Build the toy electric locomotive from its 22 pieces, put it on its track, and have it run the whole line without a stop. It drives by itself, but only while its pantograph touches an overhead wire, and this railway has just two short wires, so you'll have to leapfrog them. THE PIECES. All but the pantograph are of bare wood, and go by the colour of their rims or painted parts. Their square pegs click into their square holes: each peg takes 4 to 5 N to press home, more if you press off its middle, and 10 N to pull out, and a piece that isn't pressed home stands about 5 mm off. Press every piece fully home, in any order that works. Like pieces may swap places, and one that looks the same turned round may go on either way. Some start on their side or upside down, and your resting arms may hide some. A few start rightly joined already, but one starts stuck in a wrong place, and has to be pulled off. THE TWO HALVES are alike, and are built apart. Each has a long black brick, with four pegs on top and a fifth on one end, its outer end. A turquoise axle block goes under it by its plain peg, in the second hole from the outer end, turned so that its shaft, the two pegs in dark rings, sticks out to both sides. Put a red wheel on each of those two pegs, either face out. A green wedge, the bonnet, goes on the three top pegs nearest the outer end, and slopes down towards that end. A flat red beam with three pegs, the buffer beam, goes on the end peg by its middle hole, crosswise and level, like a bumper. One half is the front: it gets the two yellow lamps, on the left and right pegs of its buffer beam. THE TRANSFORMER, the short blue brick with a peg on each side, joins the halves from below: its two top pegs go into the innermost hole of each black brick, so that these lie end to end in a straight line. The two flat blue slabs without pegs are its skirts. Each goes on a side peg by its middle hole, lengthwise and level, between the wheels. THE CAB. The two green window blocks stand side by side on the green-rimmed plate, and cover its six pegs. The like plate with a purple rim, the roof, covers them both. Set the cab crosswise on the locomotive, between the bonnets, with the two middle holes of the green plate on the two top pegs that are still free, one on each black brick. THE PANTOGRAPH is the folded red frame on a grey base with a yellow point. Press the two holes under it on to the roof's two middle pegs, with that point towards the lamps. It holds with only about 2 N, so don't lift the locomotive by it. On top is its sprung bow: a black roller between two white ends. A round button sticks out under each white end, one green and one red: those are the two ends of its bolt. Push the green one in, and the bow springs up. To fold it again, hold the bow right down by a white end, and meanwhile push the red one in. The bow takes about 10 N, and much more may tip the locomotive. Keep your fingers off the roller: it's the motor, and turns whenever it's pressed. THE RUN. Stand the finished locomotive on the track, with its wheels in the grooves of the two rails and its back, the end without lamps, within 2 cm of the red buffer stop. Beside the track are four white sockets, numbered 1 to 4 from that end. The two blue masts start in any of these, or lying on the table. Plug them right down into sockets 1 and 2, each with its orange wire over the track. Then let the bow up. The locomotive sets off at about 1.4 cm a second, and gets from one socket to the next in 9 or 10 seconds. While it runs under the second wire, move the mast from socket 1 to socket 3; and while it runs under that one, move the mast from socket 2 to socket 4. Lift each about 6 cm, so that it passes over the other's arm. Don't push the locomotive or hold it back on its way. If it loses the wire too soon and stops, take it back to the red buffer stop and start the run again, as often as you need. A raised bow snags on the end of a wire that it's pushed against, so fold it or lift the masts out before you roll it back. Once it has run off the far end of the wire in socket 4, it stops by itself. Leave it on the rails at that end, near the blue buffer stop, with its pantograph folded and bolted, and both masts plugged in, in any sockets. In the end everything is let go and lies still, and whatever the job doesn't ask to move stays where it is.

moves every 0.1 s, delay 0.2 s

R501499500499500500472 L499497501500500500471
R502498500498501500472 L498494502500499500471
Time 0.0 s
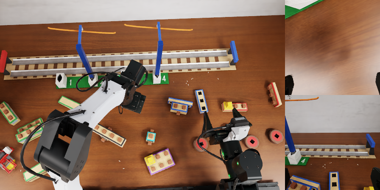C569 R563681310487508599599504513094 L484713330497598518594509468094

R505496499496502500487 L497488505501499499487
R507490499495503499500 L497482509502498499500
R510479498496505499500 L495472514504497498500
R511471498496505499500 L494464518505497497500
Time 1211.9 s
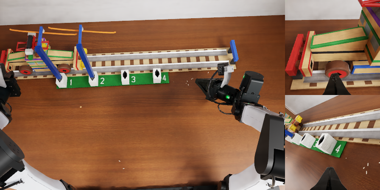C569 R550700346425532558563562547000 L379696353501536593600498500000

L546471483511521498500
L541474483510519499500
L534480489507515499500
L530485495505512499500
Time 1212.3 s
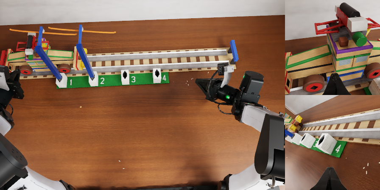C569 R550700346425532558563562547000 L390687350519524595598499481000

L525489503504509499500
L522493507503507499500
L521496509501505498500
L517500509500504498500
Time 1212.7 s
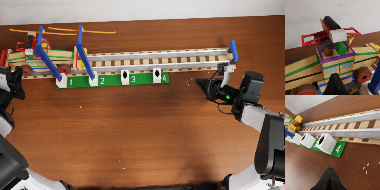C569 R550700346425532558563562547000 L394684350526518595596502473000

L513501507499503498500
L510502508499502498500
L509500509
L509500511
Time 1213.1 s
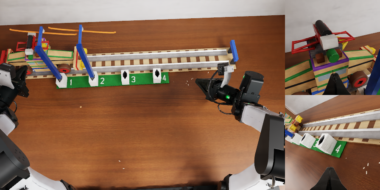C569 R550700346425532558563562547000 L397684352529517594595501470000

L509499511
L508499508
L507498505
L506498504
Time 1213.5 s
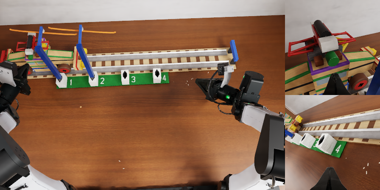C569 R550700346425532558563562547000 L398684354529518594595501470000

L506498504
L507498503
L507498503
L507498503
L507498503
L507498503
L507498503
L506498502
L503498501
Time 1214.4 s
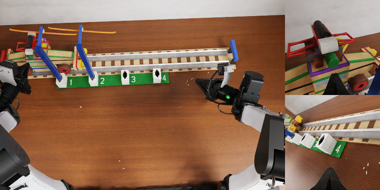C569 R550700346425532558563562547000 L399684355530518594595501470000

L502499501
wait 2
L501499505500498501500
L500499509500495502500
L500498512501493503500
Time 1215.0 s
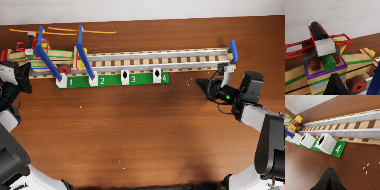C569 R550700346425532558563562547000 L400684355530518594595500469000

L498499512500492504500
L497501509499493503500
L496501506499494502500
L496500504500496501500
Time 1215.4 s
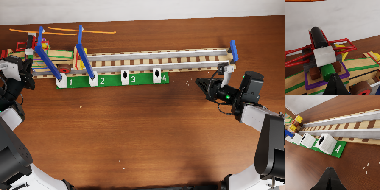C569 R550700346425532558563562547000 L401683359525518595596503474000

L497500502
L498501493500503498500
L499502485499508496500
L497501475499508496540
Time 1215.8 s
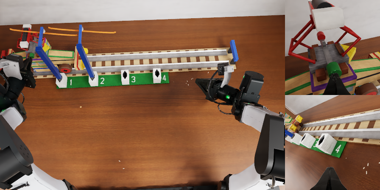C569 R550700346425532558563562547000 L400683360522518596597505477000

L491499467499506498540
L493495459500505499523
L498490453502505501500
L502486454503505502500
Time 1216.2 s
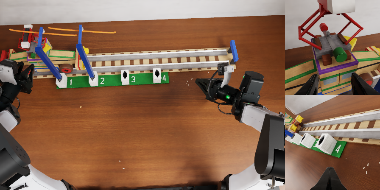C569 R550700346425532558563562547000 L397685354526520594596498473039

L512502471501502502500
L522520487499498502500
L527534496497494501500
L521530498495494499500
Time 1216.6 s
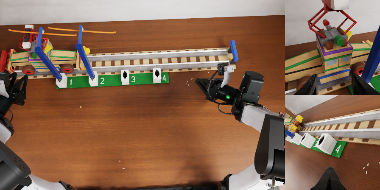C569 R550700346425532558563562547000 L396684343526519595596499473040

L520532500494489497500
L523534502496485498500
L530540503495483496500
L519537499493485494500
